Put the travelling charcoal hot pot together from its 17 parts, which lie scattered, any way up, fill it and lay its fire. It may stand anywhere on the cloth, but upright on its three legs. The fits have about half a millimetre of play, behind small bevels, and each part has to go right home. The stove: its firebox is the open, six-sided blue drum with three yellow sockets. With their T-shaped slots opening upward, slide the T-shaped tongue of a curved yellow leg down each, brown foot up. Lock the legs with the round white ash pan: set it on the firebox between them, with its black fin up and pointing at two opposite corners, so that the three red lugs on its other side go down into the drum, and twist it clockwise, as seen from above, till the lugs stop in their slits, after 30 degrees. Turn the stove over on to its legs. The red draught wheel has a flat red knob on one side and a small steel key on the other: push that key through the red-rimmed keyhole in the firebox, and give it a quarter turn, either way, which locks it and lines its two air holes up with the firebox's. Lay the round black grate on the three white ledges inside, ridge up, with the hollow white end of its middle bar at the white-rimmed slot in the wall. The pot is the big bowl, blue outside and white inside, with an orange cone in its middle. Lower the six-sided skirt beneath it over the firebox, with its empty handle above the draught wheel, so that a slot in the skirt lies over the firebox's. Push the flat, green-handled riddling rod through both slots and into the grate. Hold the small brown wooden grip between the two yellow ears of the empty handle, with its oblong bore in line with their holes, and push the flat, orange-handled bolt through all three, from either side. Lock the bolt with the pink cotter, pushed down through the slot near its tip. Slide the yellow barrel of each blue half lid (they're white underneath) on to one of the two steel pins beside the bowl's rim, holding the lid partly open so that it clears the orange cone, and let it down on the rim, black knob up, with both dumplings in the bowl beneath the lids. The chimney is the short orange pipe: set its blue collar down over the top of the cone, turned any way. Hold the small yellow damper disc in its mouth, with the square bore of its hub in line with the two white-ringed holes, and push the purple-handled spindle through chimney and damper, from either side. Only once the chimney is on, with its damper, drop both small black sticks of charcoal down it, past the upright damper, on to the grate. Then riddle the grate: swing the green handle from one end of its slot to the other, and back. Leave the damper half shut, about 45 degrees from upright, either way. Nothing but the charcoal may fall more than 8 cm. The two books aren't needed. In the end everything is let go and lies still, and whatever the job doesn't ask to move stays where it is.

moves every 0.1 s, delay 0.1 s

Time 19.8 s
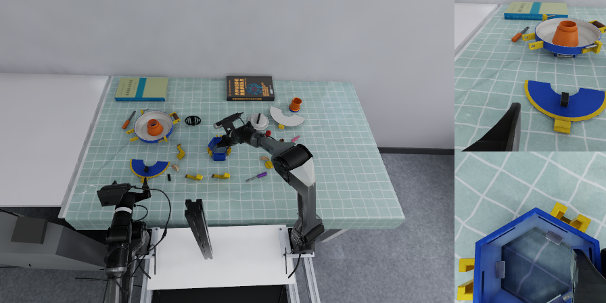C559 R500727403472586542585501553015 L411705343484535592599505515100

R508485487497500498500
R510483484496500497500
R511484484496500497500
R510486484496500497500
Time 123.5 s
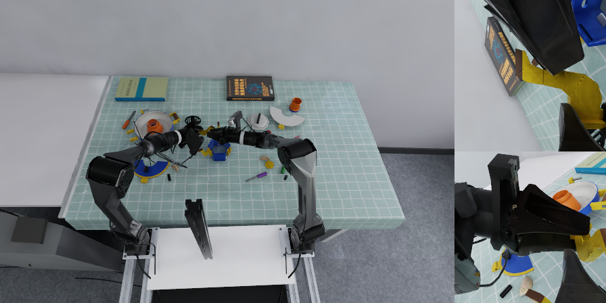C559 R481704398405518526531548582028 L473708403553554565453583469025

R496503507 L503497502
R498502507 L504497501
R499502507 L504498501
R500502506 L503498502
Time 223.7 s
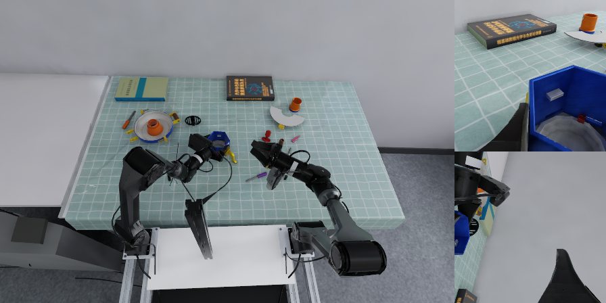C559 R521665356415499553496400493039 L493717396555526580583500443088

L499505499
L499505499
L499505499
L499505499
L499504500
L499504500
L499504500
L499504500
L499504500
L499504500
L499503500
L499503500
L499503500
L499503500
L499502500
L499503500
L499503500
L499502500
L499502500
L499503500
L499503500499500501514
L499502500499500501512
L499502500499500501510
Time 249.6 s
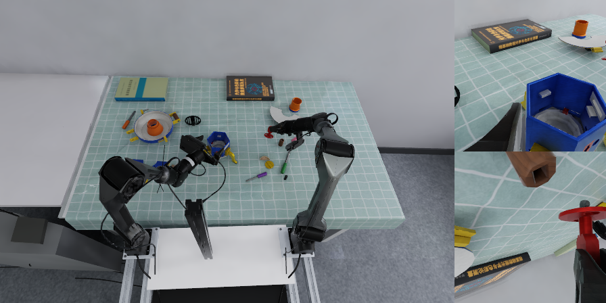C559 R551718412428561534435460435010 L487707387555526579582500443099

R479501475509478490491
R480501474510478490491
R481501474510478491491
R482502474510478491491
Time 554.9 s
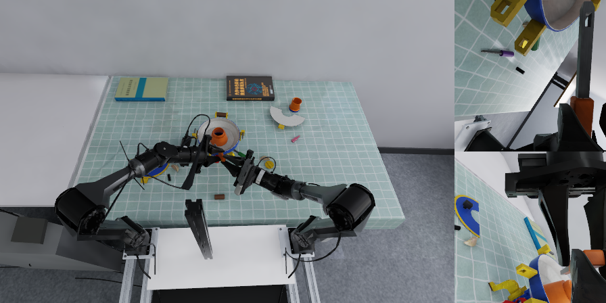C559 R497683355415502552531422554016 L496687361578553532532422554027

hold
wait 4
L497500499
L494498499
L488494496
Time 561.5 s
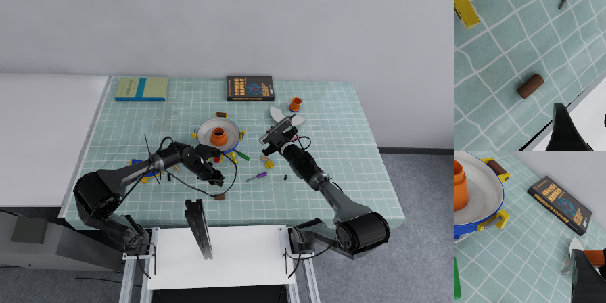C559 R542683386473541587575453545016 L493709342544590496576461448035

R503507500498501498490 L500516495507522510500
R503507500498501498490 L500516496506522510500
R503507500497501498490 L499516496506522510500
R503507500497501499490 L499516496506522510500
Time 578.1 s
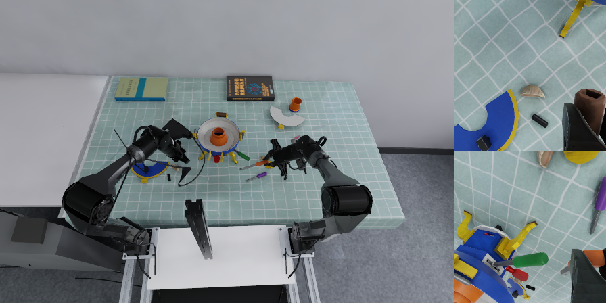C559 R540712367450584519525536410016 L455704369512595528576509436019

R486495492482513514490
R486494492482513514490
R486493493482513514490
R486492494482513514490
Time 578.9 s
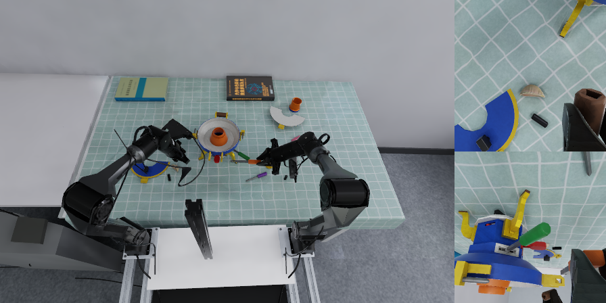C559 R532707364431572509494507400016 L455704369512595528576509436019

R488499497494502503490
R488500496496501502490
R488500497497501502490
R490501498497501501490
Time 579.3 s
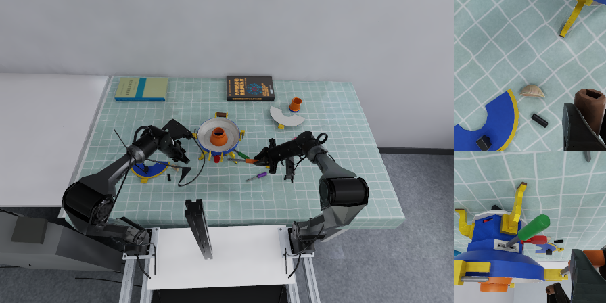C559 R528707364429570508492503400016 L455704369512595528576509436019

R492501499
R493502500
R495502500
R497502500
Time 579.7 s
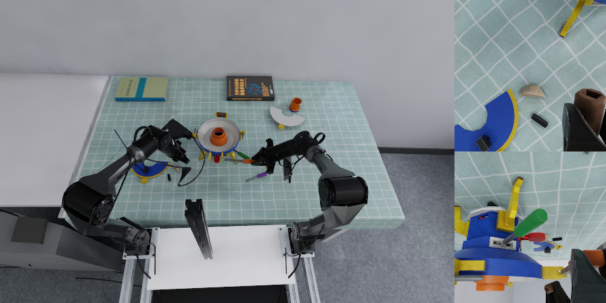C559 R526706364429570507492502400016 L455704369512595528576509436019

R498502501
R498502500
R498501500
hold
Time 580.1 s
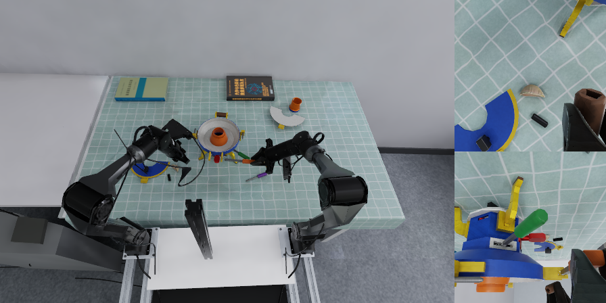C559 R526707364429570507492501400016 L455704369512595528576509436019

hold
L501500500500502501490
L503500501501503503490
L506499501503507506490
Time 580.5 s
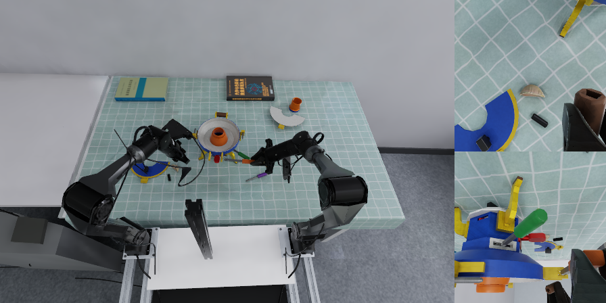C559 R526707364429570507491501400016 L455704369512595528576509436019

L509498502505511510490
L513497504507515513490
L515496505508516514490
L517495505508517514490
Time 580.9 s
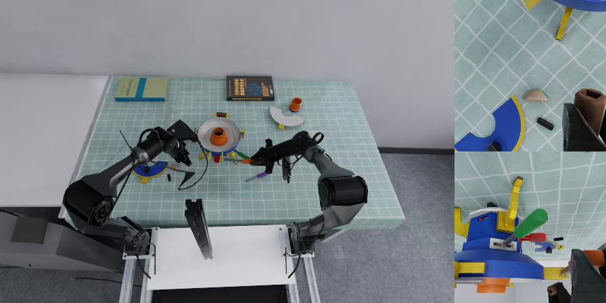C559 R525707364429570507491501400016 L459703369508594532566519427019

L518493505509517514490
L519492505510517514490
L520491505510516515490
L521489504511516514490
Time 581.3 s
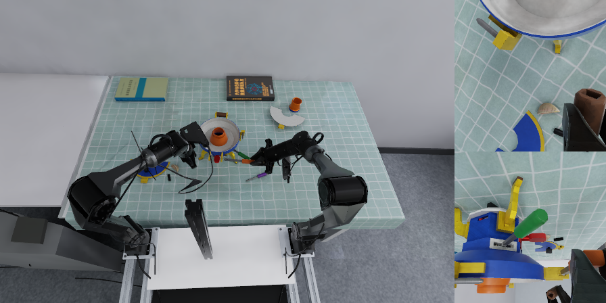C559 R525707364429570507491500400016 L465701370503591541546535419019

L522488504512516514490
L524486503513516513490
L526485503513515512490
L529486501514515511490
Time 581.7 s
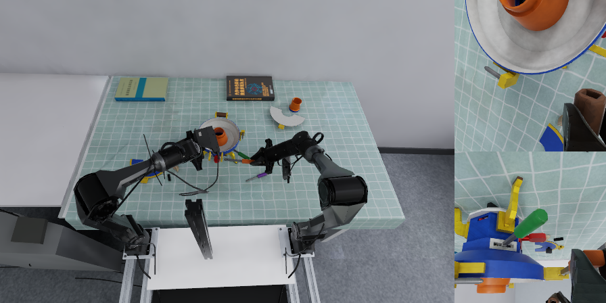C559 R525707364429570507491500400016 L474697370501585553524551417019

L530487500514515511490
L530495499514514509490
L527501499513512508490
L521504500510509505490
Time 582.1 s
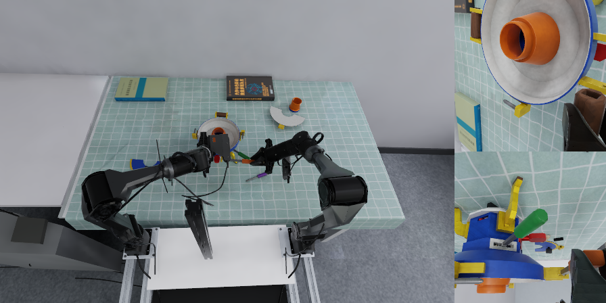C559 R525707364429570507491500400016 L483694369503577564504564423019

L515509500507507504490
L512512500505505503490
L510513499504504502490
L509512499503503502490
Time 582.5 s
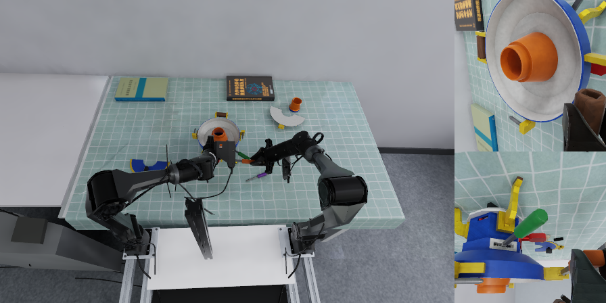C559 R525707364429570507491500400016 L488696369506572569496569428019

L506508500502502501490
L504507500
L503508500
L503510501
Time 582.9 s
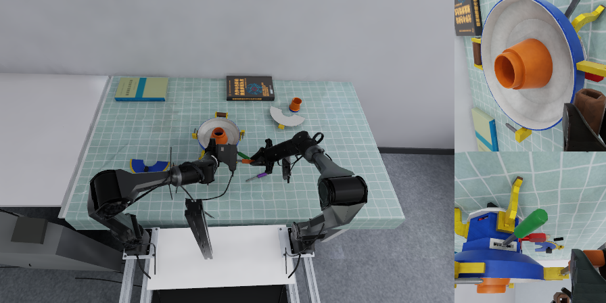C559 R525707364429570507491500400016 L489699369507572570495570429019

L503508501
L503507501
L502506501
L502505501
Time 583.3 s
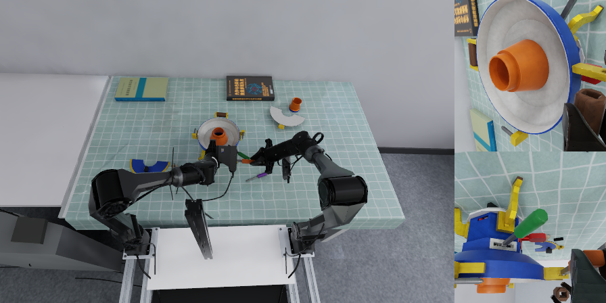C559 R525707364429570507491500400016 L489701369507571570495570429019

L502504501
L502502501
L502502500
L501502500
L501502501
L502502501
L502502501
L502501501
L502501501
L502501501
L502501501
L502501501
L502501500
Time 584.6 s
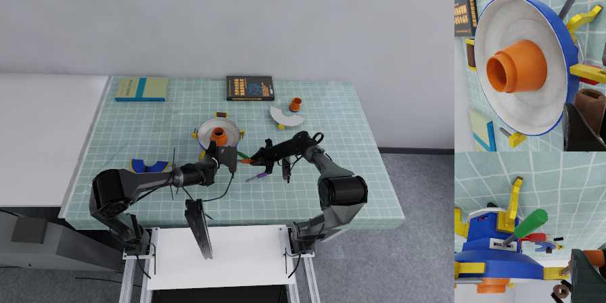C559 R525707364429570507491500400016 L489702369507571570495570429020

hold
hold
hold
hold
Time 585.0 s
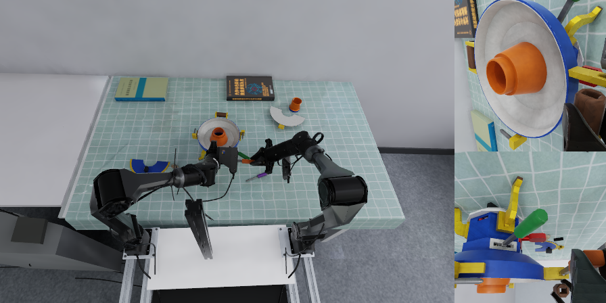C559 R525707364429570507491500400016 L490702369507571570494570429020

L499500501
L499501501
L500502500
L500503500
L500504500
L500505500
L500505500
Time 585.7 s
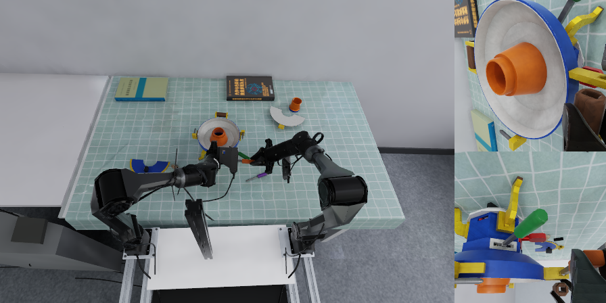C559 R525707364429570507491500400016 L490703369507571570494571430020

L500506499
L500506499
L500505499
L500504499
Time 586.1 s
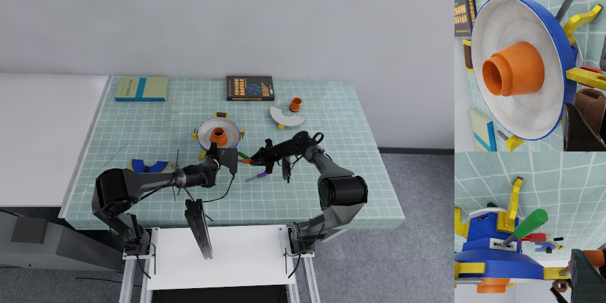C559 R525707364429570507491500400016 L490704369506571571494571430020

L500504499
L500503499
L500503499
L500502499
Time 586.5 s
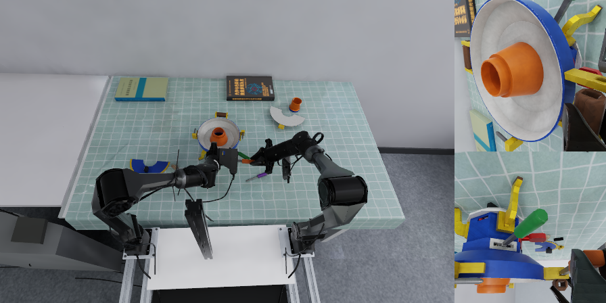C559 R525707364429570507491500400016 L490705369507571570494571430020

L500502499
L500502499
L500502500
L500502499
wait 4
L500502500
L500503500
L500504500500500501490
L500505501
L500505501
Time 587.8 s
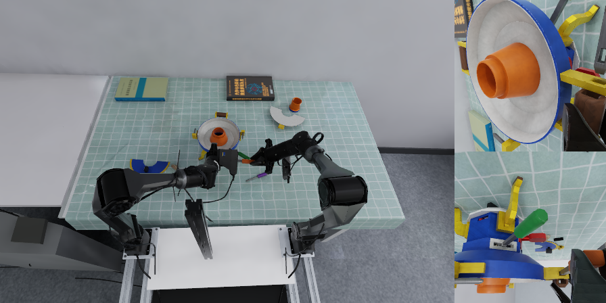C559 R525707364429570507491500400016 L490706369507571570494571429020

L500504500
L500504500
L500503500
L500502500
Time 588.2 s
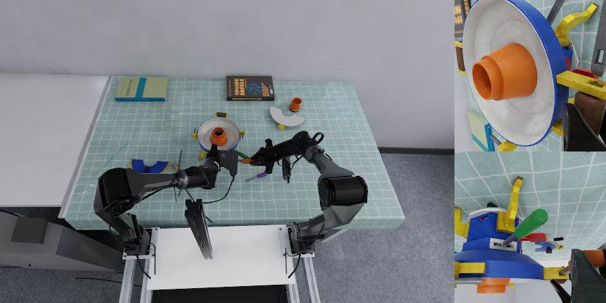C559 R525707364429570507491500400016 L490707369506571570493571429020

hold
hold
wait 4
L500500500500500500509
L500501500
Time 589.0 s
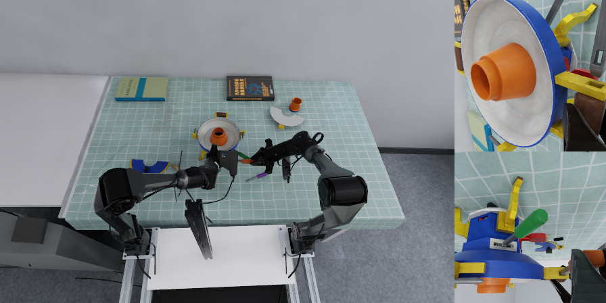C559 R525707364429570507491500400016 L490708369506571570493571430020

L500502500
L500502500
L500502500
hold
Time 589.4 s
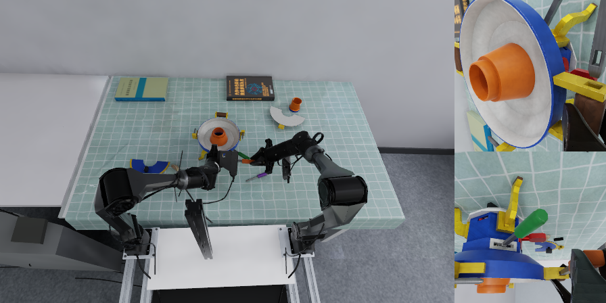C559 R525707364429570507491500400016 L490708369506571570493571429020

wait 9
R499500500
R498501500
R497501500
R498500500
R498500500
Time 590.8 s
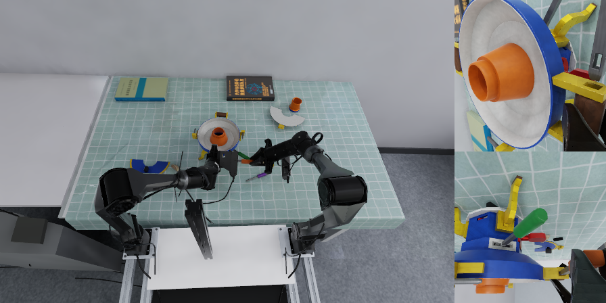C559 R525707364429570507491501400016 L490708369506571570493571430020

hold
hold
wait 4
R500500500501500500507
R499500500
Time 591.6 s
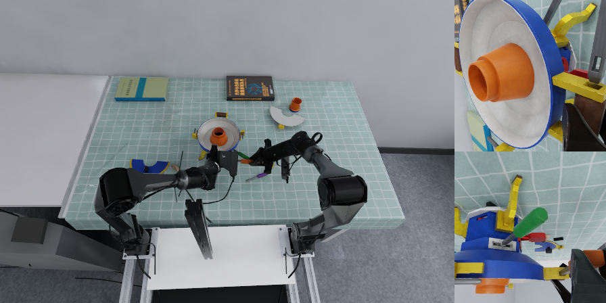C559 R525707364429570507491500400016 L490708369506571570493571430020

R498500500
R498500500
R498500500
R497500500
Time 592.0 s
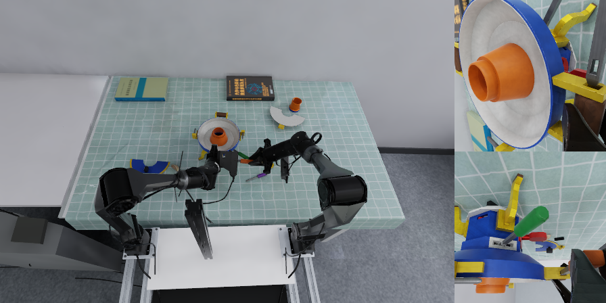C559 R524707364429570507491501400016 L490708369506571570493571430020

R497500500
R497500500
hold
hold
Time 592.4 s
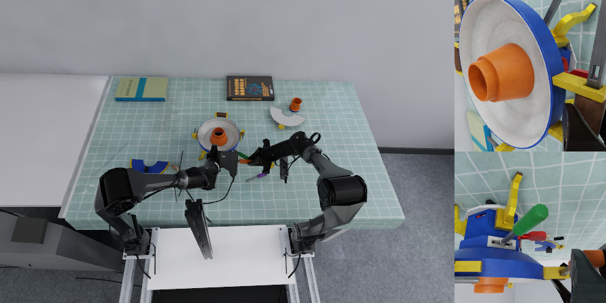C559 R523707364429570507491501400016 L490708369506571570493571430020

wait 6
R499500500
hold
R498500500
R498500500
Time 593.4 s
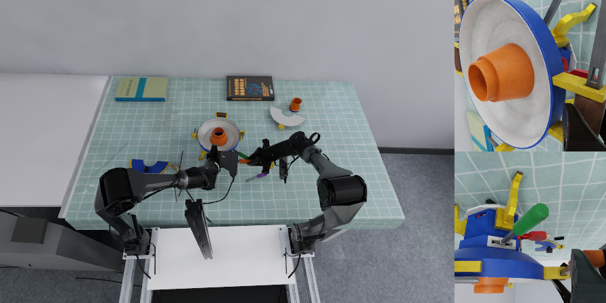C559 R523707364429570507491501400016 L490708369506571570493571430020

R497500500
R496500500
R496500501
R496500501
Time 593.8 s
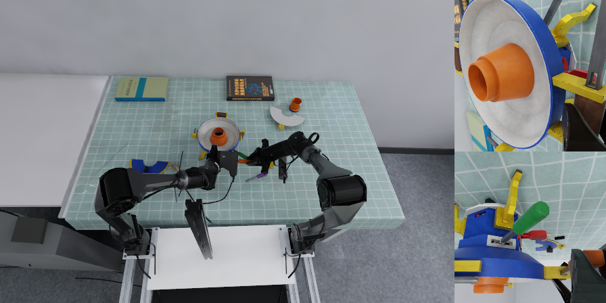C559 R522707364429570508491501400016 L490708369506571570493571430020

R497500501
R498500500
hold
hold
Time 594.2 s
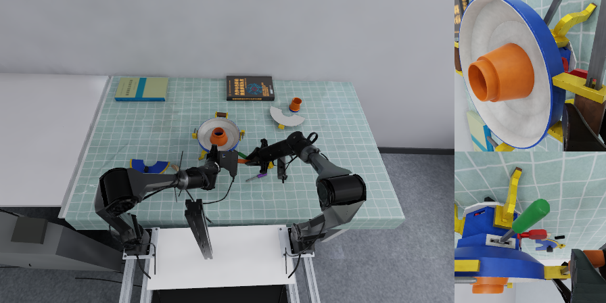C559 R521707364429570507491501400016 L490708369506571570493571430020

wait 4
R499500500
hold
R498500501
R497500501
R497500500
